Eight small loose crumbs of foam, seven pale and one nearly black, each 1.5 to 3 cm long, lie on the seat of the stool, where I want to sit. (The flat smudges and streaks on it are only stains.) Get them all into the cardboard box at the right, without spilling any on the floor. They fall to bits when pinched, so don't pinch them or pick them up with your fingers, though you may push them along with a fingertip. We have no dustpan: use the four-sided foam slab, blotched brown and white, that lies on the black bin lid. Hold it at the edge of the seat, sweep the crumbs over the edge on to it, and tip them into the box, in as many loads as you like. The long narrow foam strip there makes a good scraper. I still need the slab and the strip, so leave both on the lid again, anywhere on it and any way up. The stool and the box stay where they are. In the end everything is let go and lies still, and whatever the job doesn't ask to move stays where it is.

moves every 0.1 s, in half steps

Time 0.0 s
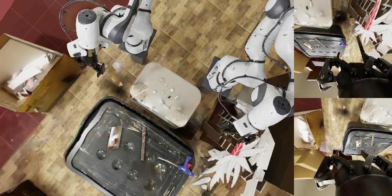C585 R430758299481589458591500458088e510712425 L604757218481588456590498457087e658713358

R502508500504502496500 L490506499
R506514501509506493500 L480512498502498500500
R512530497522512482500 L453528492506494499500
R519542496531516475500 L433540486510494497500
R519552492538520470500 L410552481512492497500
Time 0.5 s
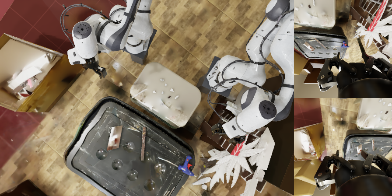C585 R434766300491597476586495448088e505704416 L593764216483590460592499460087e654705351

R521556494540522468500 L400556480514490498500
R525558495540522468500 L393560481515490496500
R525556493540524468500 L394558479513490495500
R527556495540524466500 L396558480512490497500
R525556495540522466500 L395560482514490498500
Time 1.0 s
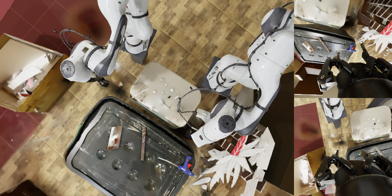C585 R441783300520597513570495429088e491689389 L566781212490595471595501468087e638690326

R519550492536520470500 L396560480514490498500
R519544492533518474500 L394558477514488498500
R515526496522512480500 L394558479515488496500
R508516497514508487500 L396560480515490496500
R504502500504504496500 L398560478515490496500
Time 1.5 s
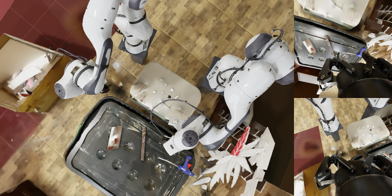C585 R444792299540587530560500420088e479686370 L538797208494599484598502478087e618687297

L398560478513490495500
L396558480513490495500
L393558481515490496500
L398558480515490496500
L398558478515490496500
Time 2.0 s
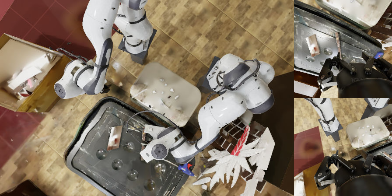C585 R445792299540587530560500420088e479686370 L511814203498600497599501487087e600699272

L409552483513492495500
L423542483511492495500
L451524486504494496500
L469514492502498498500
L490504497
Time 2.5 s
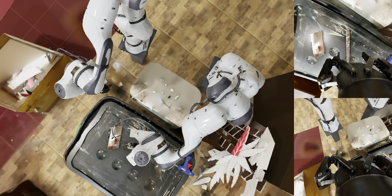C585 R445792299540587530560500420088e479686370 L497823201501600503600500492087e588711262

hold
hold
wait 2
L500514502500498500494
L500526502500498500494
L500560504500498500477
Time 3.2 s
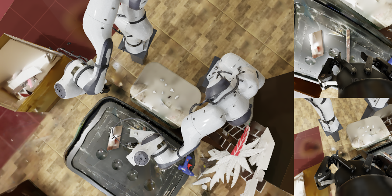C585 R445792299540587530560500420088e479686370 L497827201501600504600499493080e587713261

L500582504500496500481
L500584502500496500470
L498572500498498500479
L500548498498498500488
L498538500
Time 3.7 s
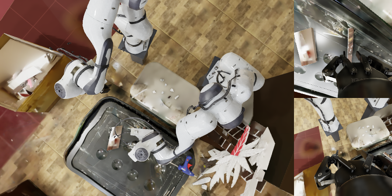C585 R445792299540587530560500420088e479686370 L497845202501600504600499495048e583720257

L500530498
L500526498
L498516500498500500460
L498504498498500500460
L498498498500500500460
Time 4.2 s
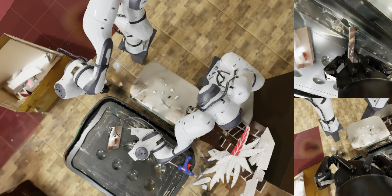C585 R445792299540587530560500420088e479686370 L497849202501600504600499495031e581722256

L500500498500500500464
L500500500500500500473
L500502500500500500482
L500502500500500500485
L500500500500500500485
L500500500500500500485
hold
R501504492500506500500 L500486500
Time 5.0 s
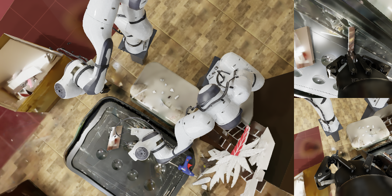C585 R445792299540587530560500420088e479686370 L497849202501600504600499495015e582721257

R502506486500512500500 L500472500
R504514470500526498500 L505436505
R503520456500536498500 L511412511500502500490
R505528440500546500500 L532416532500508500490
R508530432500554500500 L550438552502512500490
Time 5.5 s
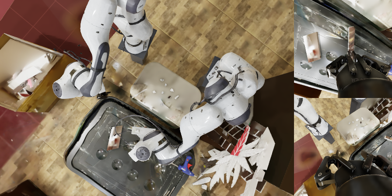C585 R446797288547587516531501405088e476686366 L500831206502600503600499491015e588711263

R508532430500558500500 L573474577500516502490
R506534430500558500500 L586488589498518502490
R508532428500558500500 L595500600500520502490
R508532428500558500500 L593498598500520502490
R508532430498558502500 L592498593500520502490
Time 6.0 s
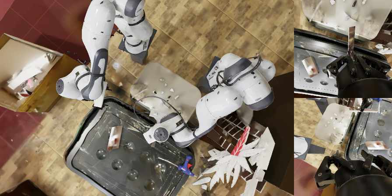C585 R447805270547587490475502403088e475687362 L523829229502600502596499473015e602695280

R508534430498558502500 L593500598498520502490
R508534430500558500500 L593500598498520504490
R506534428500558500500 L593498596498520504490
R506534428500556500500 L593498596500520502490
R508534430500558502500 L589498595500520502490
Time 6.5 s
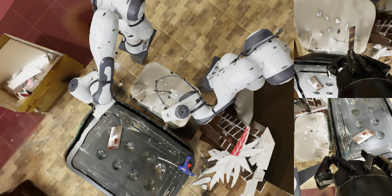C585 R449813252534588467428502431088e474688356 L547829254501600501589500455015e618687303

R506534430500558502500 L579498584498518502490
R506534428500558502500 L572498573498516502490
R504536428500558500500 L546498550500510500490
R504534428500558500500 L529500530500504500490
R504534430500558502500 L509500511
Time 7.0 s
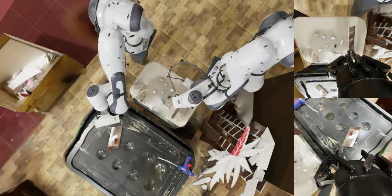C585 R450822234510588454402501480088e474692343 L560829268500600499584499446015e632687319

R504532430500556502500 L504500504
R503528438502548502500
R498526449502540502500
R498516468502528500500
R501512478500518500500
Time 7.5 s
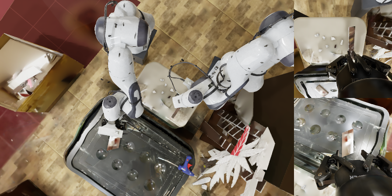C585 R451828222492589454401500516088e478698330 L560829268500600499584499446015e633687319

R493506491500508500500
R494504497
R498502500
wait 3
R498512498 L500512502
R498524498 L502522502
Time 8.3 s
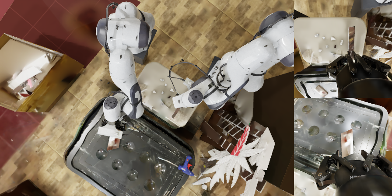C585 R451829221491589455402500518088e479699327 L561830268501600500584499446015e631687317

R498550496 L500552504
R498568496 L500572504
R498568496 L500592504
R499556494 L502596502
R503538494 L500580502
